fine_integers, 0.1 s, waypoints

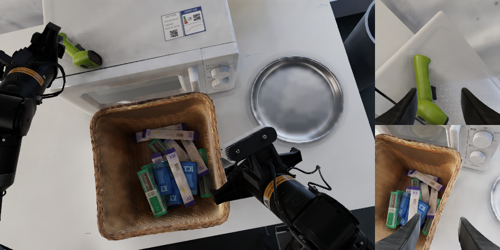R 210 -147 308, 50 33 -80, 29 -94 -20, 43. L 473 168 356, 76 -2 -65, 47 -67 57, 47. Camera 158 -104 889, 22 6 -97, -16 -98 -10
21046,-14718,30777,-27216,-3235,-8225,4251,47283,16835,35559,23521,10333,10737,4650

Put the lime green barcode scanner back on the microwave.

done
